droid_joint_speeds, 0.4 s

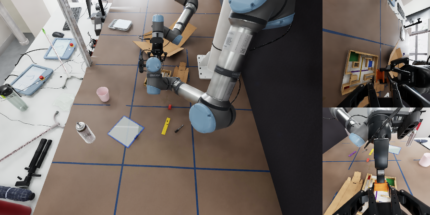R joints 29 -39 67 -28 118 1, 438 144 136, 0 71 -71, 100 0 0, 40. L joints -42 -111 -87 -163 -132 -90, 437 171 151, -1 -71 -70, 0 -70 71, 42. Camera 372 1111 1020, 2 -57 -82, -100 -3 -1

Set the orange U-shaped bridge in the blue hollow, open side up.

[0.00, 0.00, 0.00, 0.00, 0.00, 0.00, 1.00, 0.02, -0.02, 0.02, -0.01, 0.02, 0.00, 0.52]
